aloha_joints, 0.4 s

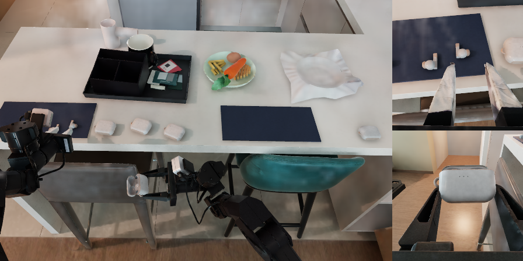R joints 39 165 -107 -73 63 14, 369 159 18, -22 97 10, 98 22 0, 59. L joints 14 121 -59 -33 -12 6, 508 417 61, 91 -1 -41, -1 -100 -1, 34. Camera 5 15 751, 61 2 -79, 6 -100 2
[0.239, 2.119, -1.026, -0.584, -0.216, 0.110, 0.34, 0.683, 2.881, -1.862, -1.267, 1.092, 0.253, 0.59]

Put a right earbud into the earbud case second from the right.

[0.236, 2.167, -1.036, -0.621, -0.210, 0.106, 0.35, 0.682, 2.875, -1.859, -1.271, 1.090, 0.252, 0.19]
